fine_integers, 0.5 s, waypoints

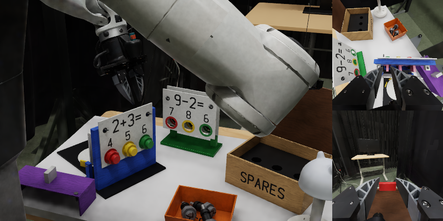R 568 -465 271, 92 -37 -16, -37 -93 0, 40. L 454 -63 202, -20 -40 -90, -89 45 0, 19. Camera -434 -465 611, 86 30 -42, 33 -94 0
56828,-46526,27148,21816,-4231,18598,3988,45401,-6349,20159,14320,-23266,3356,1914

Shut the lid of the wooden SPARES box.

51220,-44320,25997,23039,-4518,17340,0,45375,-6369,20146,14333,-23272,3353,1902
